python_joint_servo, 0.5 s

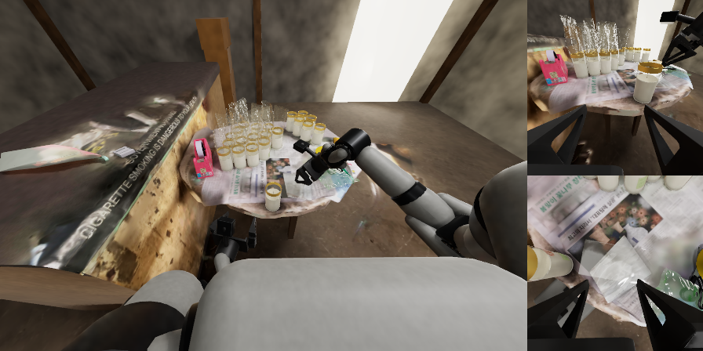R joints -18 37 -25 -126 21 78 -23, 518 -93 96, 35 36 -87, 72 -69 0, 74. L joints 57 59 -2 -149 14 -12 19, 348 138 71, 97 -23 -9, -23 -97 0, 89. Torso joints 534. Base. Camera 64 59 557, 70 0 -71, -1 -100 -1
right.servo_j([-0.321, 0.637, -0.434, -2.196, 0.367, 1.365, -0.398])
right.gripper.move(0.074)
left.servo_j([0.997, 1.025, -0.032, -2.599, 0.251, -0.208, 0.339])
left.gripper.move(0.089)
torso.move(0.534)
base.move(0.000, 0.000, 0.000)

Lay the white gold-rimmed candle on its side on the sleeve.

right.servo_j([-0.330, 0.712, -0.505, -2.132, 0.317, 1.120, -0.512])
right.gripper.move(0.018)
left.servo_j([0.913, 0.806, -0.276, -2.508, 0.010, -0.173, 0.278])
